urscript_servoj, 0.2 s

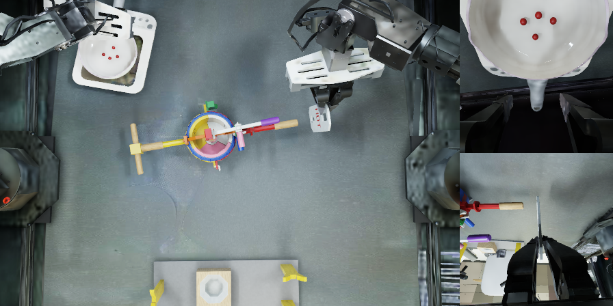R joints -37 6 10 19 89 41, 127 -165 151, -41 -3 -91, 16 -99 -4, 4. L joints 46 -4 33 27 38 -53, 314 243 101, 48 -9 -87, 18 98 0, 51. Camera 0 7 849, 7 0 -100, 0 -100 0
servoj([-0.6496, 0.1127, 0.1730, 0.3331, 1.5556, 0.7131]) # right
rq_move(240) # right
servoj([0.8001, -0.0679, 0.5807, 0.4761, 0.6551, -0.9274]) # left
rq_move(41) # left

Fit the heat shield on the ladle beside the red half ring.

servoj([-0.6552, 0.2472, 0.0496, 0.3708, 1.6561, 0.7293]) # right
rq_move(255) # right
servoj([0.8031, -0.0628, 0.5619, 0.4822, 0.6622, -0.9292]) # left
rq_move(43) # left
